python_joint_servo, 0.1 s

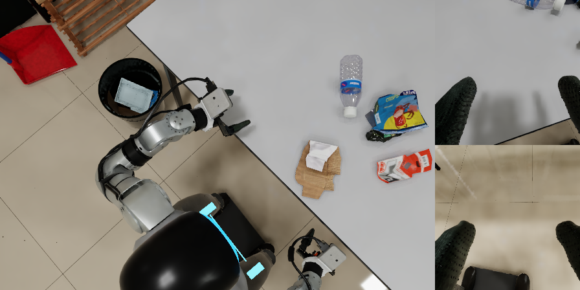R joints -10 -6 -10 64 5 -14 24, 275 -185 -124, 75 21 -63, 14 -98 -16, 74. L joints 13 45 24 -38 -43 54 -8, 289 225 103, 86 -19 -48, -22 -98 -1, 74. Camera 75 42 956, 14 16 -98, 77 -64 0
right.servo_j([-0.169, -0.103, -0.168, 1.120, 0.081, -0.251, 0.413])
right.gripper.move(0.074)
left.servo_j([0.225, 0.779, 0.421, -0.657, -0.744, 0.951, -0.145])
left.gripper.move(0.074)

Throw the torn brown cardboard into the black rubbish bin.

left.servo_j([-0.082, 0.825, 0.070, -0.554, -0.697, 1.006, -0.152])
